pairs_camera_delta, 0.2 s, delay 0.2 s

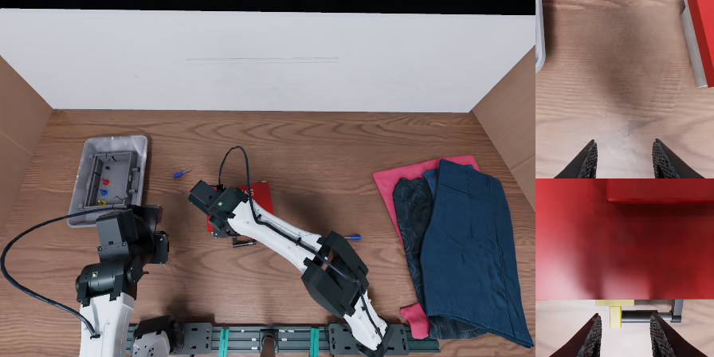R -94 137 810, -5 30 95, 99 -13 9, 28. L -278 148 713, -5 -8 100, 100 5 6, 32. Camera 876, 1 -45 -89

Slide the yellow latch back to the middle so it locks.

R: position x=-3 y=+7 z=-10 rotation rx=-0.1 ry=-1.1 rz=+0.8 grip=+1 | L: position x=+0 y=+0 z=+0 grip=+1
